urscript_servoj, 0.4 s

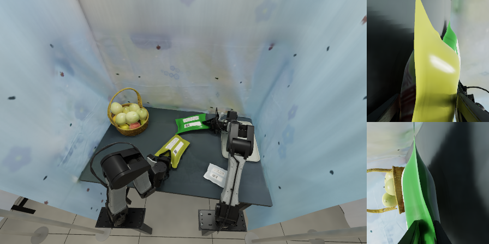R joints -12 140 94 -5 -69 41, 540 -183 45, 41 87 -28, -13 -24 -96, 14. L joints -47 110 14 75 -31 -101, 302 37 36, 93 -22 -30, 29 -8 95, 51. Camera -99 -60 799, 65 2 -76, 2 -100 0
servoj([-0.2069, 2.4499, 1.6409, -0.0954, -1.2083, 0.7136]) # right
rq_move(219) # right
servoj([-0.8157, 1.9223, 0.2438, 1.3170, -0.5466, -1.7566]) # left
rq_move(122) # left

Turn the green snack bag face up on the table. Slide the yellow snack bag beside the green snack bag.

servoj([-0.2078, 2.4595, 1.6387, -0.1120, -1.1623, 0.7049]) # right
rq_move(255) # right
servoj([-0.8165, 1.9553, 0.2463, 1.3903, -0.5590, -1.7328]) # left
rq_move(155) # left
